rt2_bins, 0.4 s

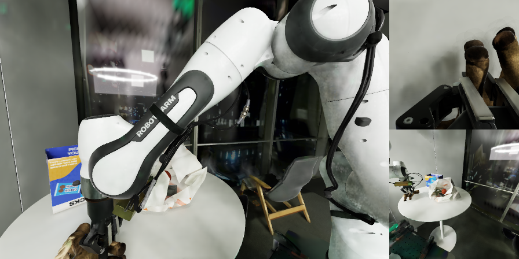R 434 398 64, 4 0 -100, -66 75 -3, 26. Camera 27 476 436, 74 -66 -14, -66 -75 4

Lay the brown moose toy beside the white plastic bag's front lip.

0 103 82 174 128 126 101 255
